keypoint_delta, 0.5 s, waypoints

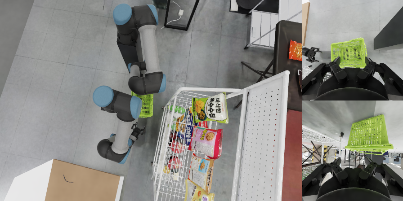R -109 1643 7, 49 27 83, -87 6 49, 85. L -79 1444 381, -32 94 -15, 13 20 97, 85. Camera 1875, 0 99 16, 100 0 0

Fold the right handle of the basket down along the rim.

done
